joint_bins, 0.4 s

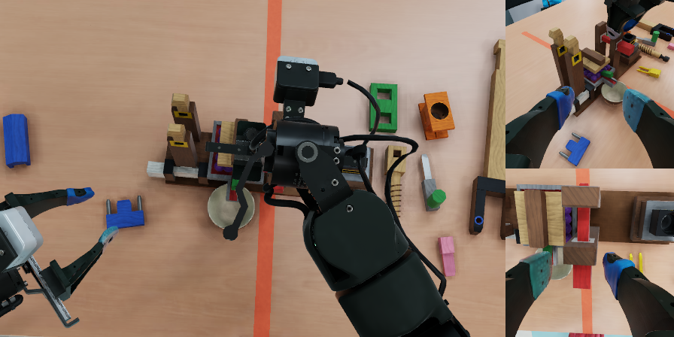R joints 19 -1 -33 90 5 -37 -85, 295 -19 139, 31 7 -95, -5 -99 -9, 39. L joints 36 -60 8 92 -18 -28 -39, 206 171 192, 59 -77 -25, -80 -59 -6, 40. Camera 44 4 914, 29 1 -96, 3 -100 0

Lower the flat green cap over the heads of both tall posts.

134 149 145 133 144 146 135 145 128 128 128 128 128 128 128 110
